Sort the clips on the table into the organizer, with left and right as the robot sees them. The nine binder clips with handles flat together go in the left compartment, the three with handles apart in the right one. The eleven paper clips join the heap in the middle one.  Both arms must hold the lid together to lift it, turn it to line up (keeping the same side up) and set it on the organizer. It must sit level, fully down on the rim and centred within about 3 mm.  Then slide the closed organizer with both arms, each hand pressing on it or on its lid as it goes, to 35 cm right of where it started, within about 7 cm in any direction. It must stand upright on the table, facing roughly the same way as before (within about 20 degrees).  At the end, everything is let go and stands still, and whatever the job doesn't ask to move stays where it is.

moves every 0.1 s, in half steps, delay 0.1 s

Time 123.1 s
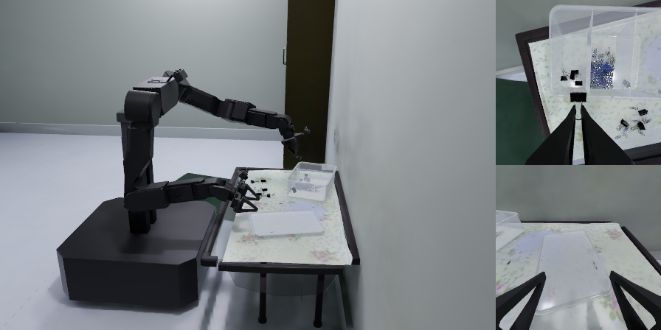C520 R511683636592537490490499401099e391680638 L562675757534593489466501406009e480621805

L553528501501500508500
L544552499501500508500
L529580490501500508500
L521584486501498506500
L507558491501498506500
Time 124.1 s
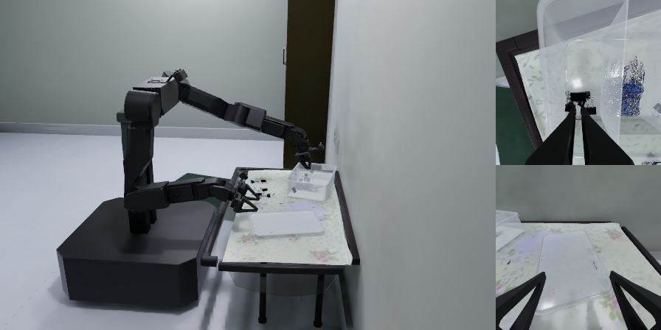C520 R511683636592537490490499401099e391680638 L577693758529595490463502407009e492621784

L493524489498498503508
L491510483
L485500483
L481472485499512502500
L474456495498520503500
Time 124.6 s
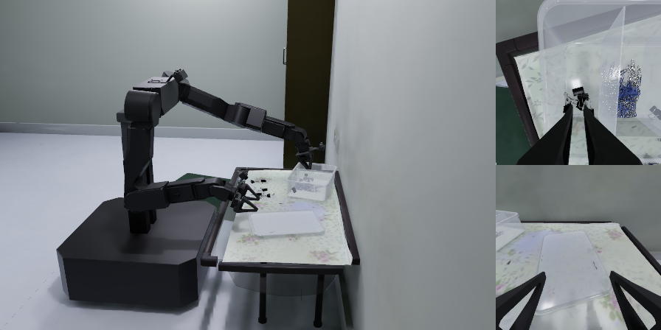C520 R511683636592537490490499401099e391680638 L577692756529595490463501407017e492621785

L465450508499528502500
L463446504499534502500
L449464490500538503513
L444478487502540501513
L433494485500540503508
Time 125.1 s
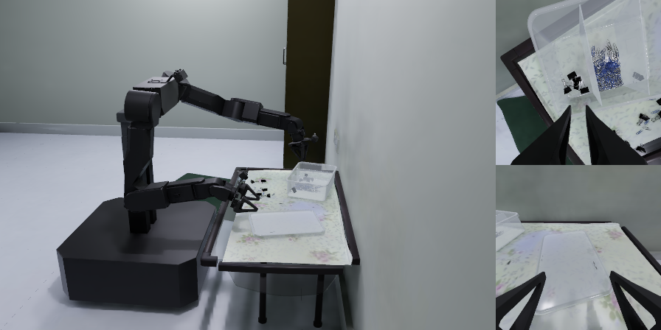C520 R511683636592537490490499401099e391680638 L568680758523596483439501421025e487617798

L423510490502538504500
L417526488502540507500
L413538487504540508500
L420542485502538507500
L422546489502540507500
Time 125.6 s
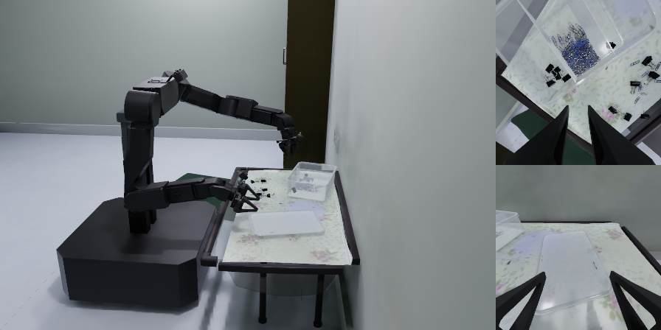C520 R511683636592537490490499401099e391680638 L552678756516596478416502446029e481616807

L425554495505538507500
L427556496505538507500e483524509
L424556493505538507500e481526508
L426552490502536507500
L432542492502536504500
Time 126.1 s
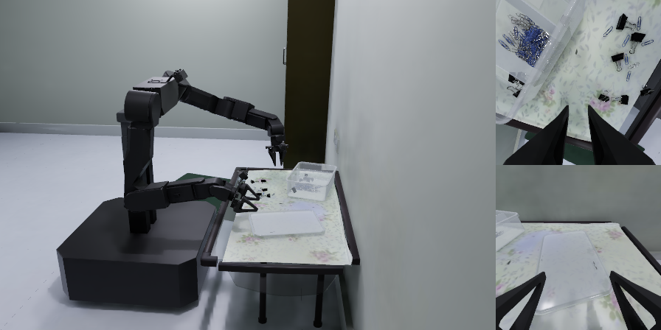C520 R511683636592537490490499401099e391680638 L537687755507597477402502480029e477619811

L440540496502530504500
L444540494502522507500
L452540496502518507500
L460536496503518505500
L461536497503514505500
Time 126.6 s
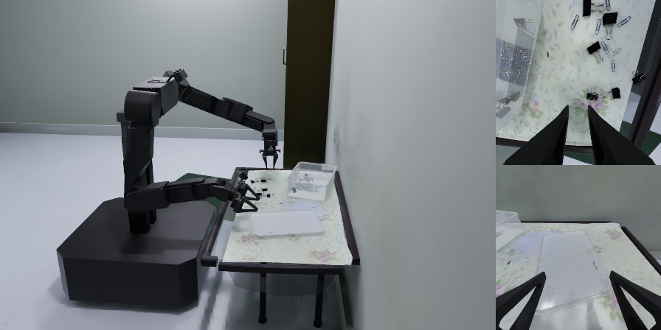C520 R511683636592537490490499401099e391680638 L528692754502598478400503502029e476620812

L464532494501512506500
L465530496501510506500
L471526498501506506500
L471528498501506506500
L473530499503506505500
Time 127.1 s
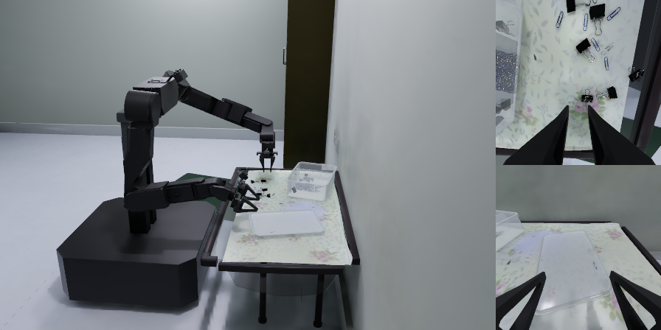C520 R511683636592537490490499401099e391680638 L525695753501598478400503509029e475621812

L471532498502506507500
L474528495501506506500
L478524493501504506500
L479522494501502506500
L481520492
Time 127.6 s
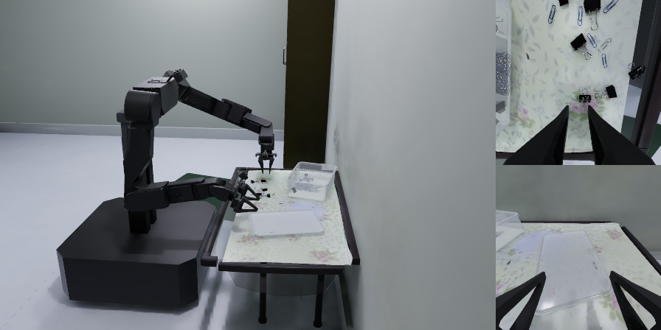C520 R511683636592537490490499401099e391680638 L523697754500598480401503512029e475622812

L479520494501502506500
L479520491499502504500
L484516495
L492508497
hold
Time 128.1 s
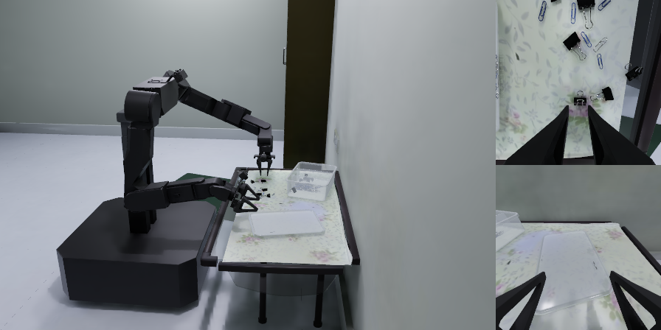C520 R511683636592537490490499401099e391680638 L521699754498598480401501512029e474623812

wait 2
L495508493500506500500
L493512489499508502500
L491512485499506502500
L496510486
L495506493
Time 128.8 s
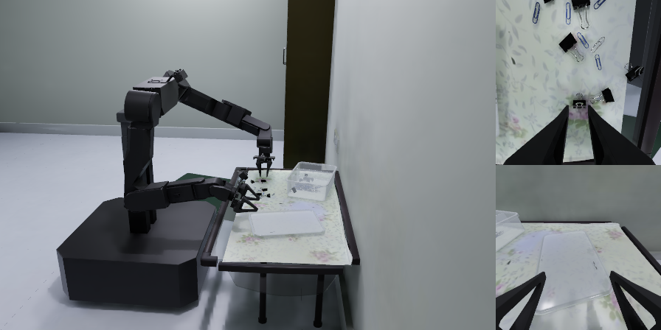C520 R511683636592537490490499401099e391680638 L520701753498598480401501516029e475623811

L498504496
L499502494
L499510494
L499514494
L497518495
L498520499
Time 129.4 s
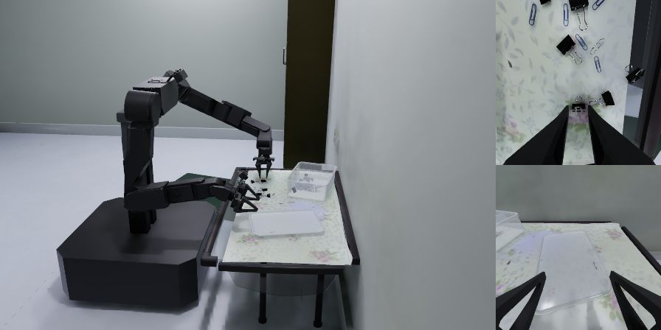C520 R511683636592537490490499401099e391680638 L520702752498598480402501517029e475624810

L500516500
L498508499500500503495
L500504500500500503495
L501502498500500500493
L504500498500500500493
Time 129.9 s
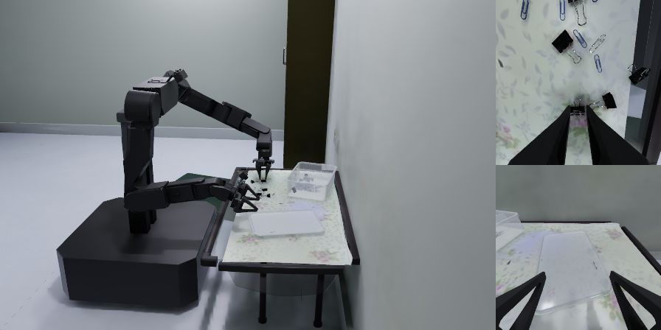C520 R511683636592537490490499401099e391680638 L519705753497598480402500517024e475625810

L502500497500500500493
L502500497500500500493
L501498498500500500493
L503498500500500500495
L503498500500500500495
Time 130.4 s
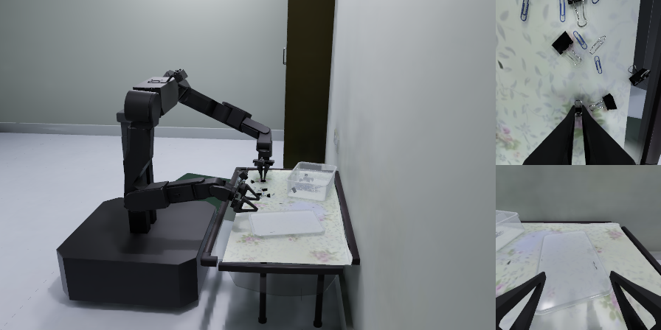C520 R511683636592537490490499401099e391680638 L519705752496598480402500518010e475625809

L503498500500498500495
L502500501500500500495
L502500501500500500495
L502500501500498500495
L500502503500500500506
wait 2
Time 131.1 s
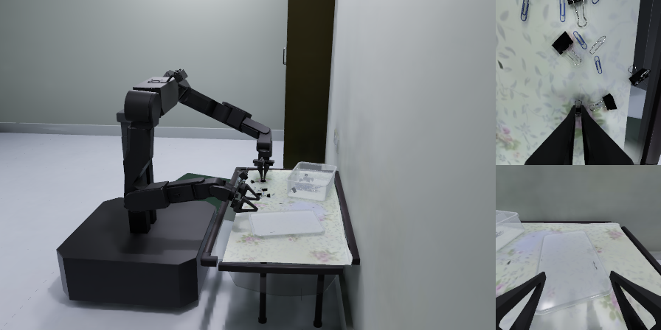C520 R511683636592537490490499401099e391680638 L519705752496598480402500518008e475625809

hold
hold
L504488498
L505476497
L523450480501502493500
L546426465503504487500
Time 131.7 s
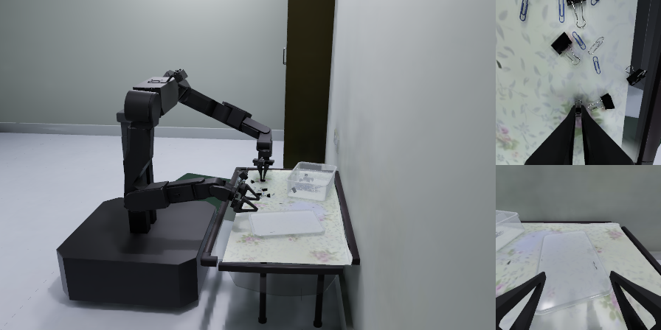C520 R511683636592537490490499401099e391680638 L519703752495598481401499517008e476625808

L564408438502508481500
L571408423503510480500
L569412417502512481500
L571414426502510481500
L566436440502506484500
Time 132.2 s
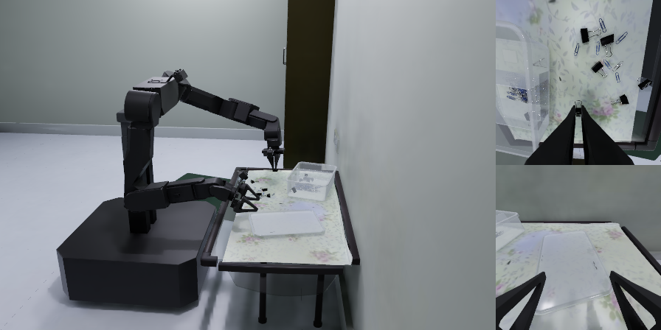C520 R511683636592537490490499401099e391680638 L534684738508599486403511523008e485618800

L558458449503504487500
L552472454504504488500
L534482473502502494500
L538484471501502493500
L552492467503502490500
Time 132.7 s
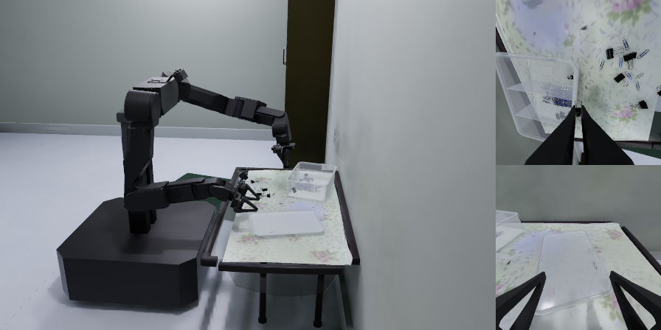C520 R511683636592537490490499401099e391680638 L546677726516598487406519527008e493613787

L552488454502504491500
L551494451500506490500
L559508465503502487500e520492436
L545536479503500492500
L530552481499502494500
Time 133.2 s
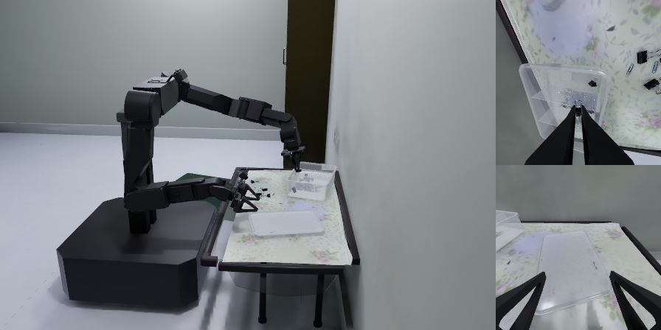C520 R511683636592537490490499401099e391680638 L558680716525596489409527532009e498612773

L517538498
L512542504503498500500
L518556499501500496500
L512560494
L502558497
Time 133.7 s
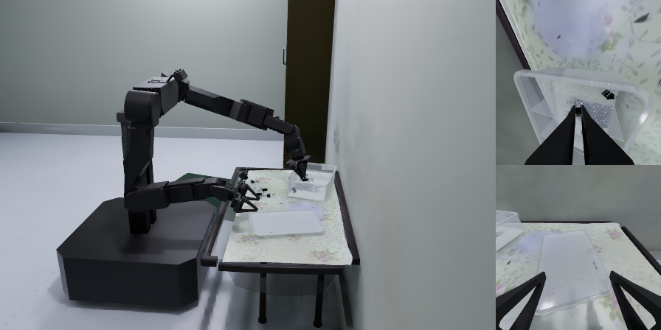C520 R511683636592537490490499401099e391680638 L565690713530595488411532533009e500612763

L502540504
L501526508
L501518506503500500514
L495516503503500500508
L490502500
